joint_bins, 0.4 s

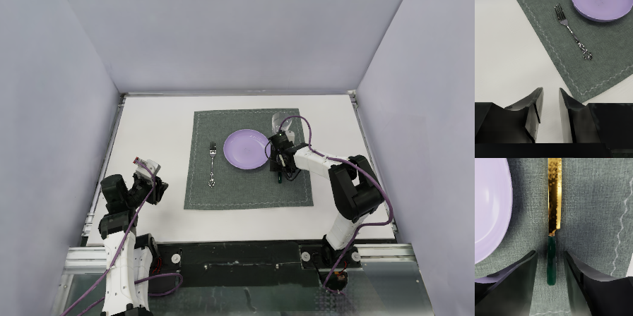R joints 26 101 59 -22 14 25, 344 -165 26, 47 -2 -88, -6 -100 -1, 35. L joints 16 30 24 -27 40 22, 221 267 141, 79 -44 -43, -48 -88 1, 25. Camera -161 15 957, 51 -1 -86, -1 -100 0

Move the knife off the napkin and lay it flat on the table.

128 131 125 135 128 128 102 128 128 128 128 128 128 69
